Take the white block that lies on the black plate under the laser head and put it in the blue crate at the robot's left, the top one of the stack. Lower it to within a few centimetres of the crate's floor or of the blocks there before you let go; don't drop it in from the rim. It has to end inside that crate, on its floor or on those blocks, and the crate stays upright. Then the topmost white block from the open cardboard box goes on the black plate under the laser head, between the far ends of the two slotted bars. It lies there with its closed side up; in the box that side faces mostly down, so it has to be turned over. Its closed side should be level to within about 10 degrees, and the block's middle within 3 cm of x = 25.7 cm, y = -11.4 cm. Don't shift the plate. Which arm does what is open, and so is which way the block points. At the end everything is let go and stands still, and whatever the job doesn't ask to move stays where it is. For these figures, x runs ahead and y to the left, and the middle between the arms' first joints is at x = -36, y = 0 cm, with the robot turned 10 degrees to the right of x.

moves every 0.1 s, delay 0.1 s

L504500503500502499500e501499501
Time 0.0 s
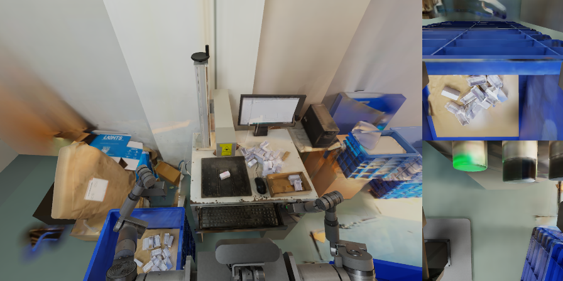C546 R619780369498595530600502502080e654772315 L412764382501600499600499502080e379744338

L518501509501506497500e505498504
L535502518503511494500e510496508
L550501525505516491500e515494512
L562499530506520490500e519491515
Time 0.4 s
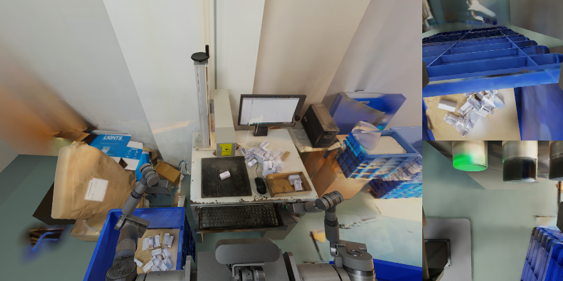C546 R619780369498595530600502502080e654772315 L422765388507600503599493489080e382742341

L572497533508523489500e523488518
L580495533510524489500e525487518
L584492532512525489500e527485518
L584489530514525490500e527483518
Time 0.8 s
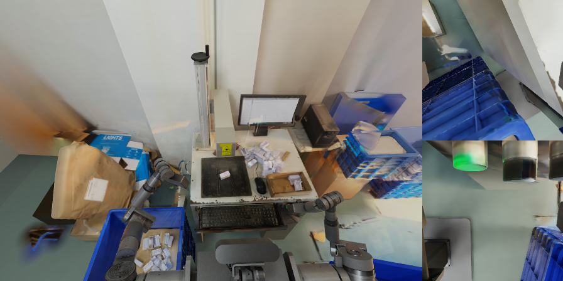C546 R619780369498595530600502502080e654772315 L453763404526596512586482452080e390737348

L583488527514524491500e528482517
L578487523515523492500e528481515
L571486519515520493500e525482513
L561487515513517495500e523483511
